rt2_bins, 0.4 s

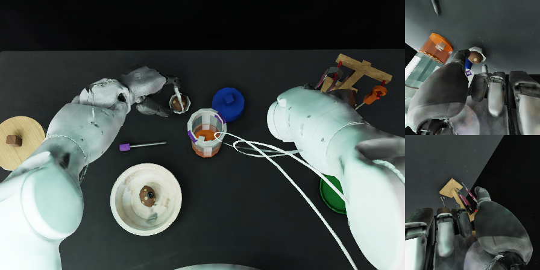R 526 -268 149, 42 2 -91, 28 95 15, 60, tips -60 -56 201, -57 -128 201, -26 -72 102, -8 -80 92, 10 -87 83. L 570 90 34, -7 -43 -90, 96 -26 5, 49, tips -49 68 196, -48 127 195, -23 77 100, -6 82 91, 13 89 80. Camera 243 18 951, 24 -1 -97, -3 -100 0

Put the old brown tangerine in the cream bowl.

0 128 128 128 128 128 128 89 128 128 128 128 128 128 128 128 128 128 128 128 128 128 128 125 117 124 128 128 128 122 128 128 128 128 128 128 128 128 128 128 128 128 128 128 128
